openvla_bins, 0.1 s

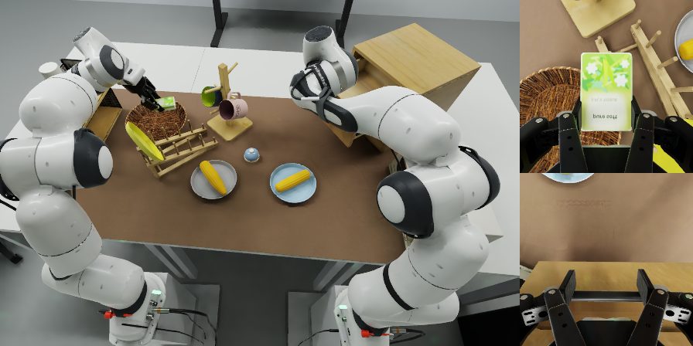R 227 -216 1027, 22 44 87, -49 -72 48, 72. L -390 -267 1102, 39 41 82, 24 82 -52, 50. Camera 998, 0 -54 -84

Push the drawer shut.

135 125 130 128 128 128 209 122 126 135 128 127 127 27
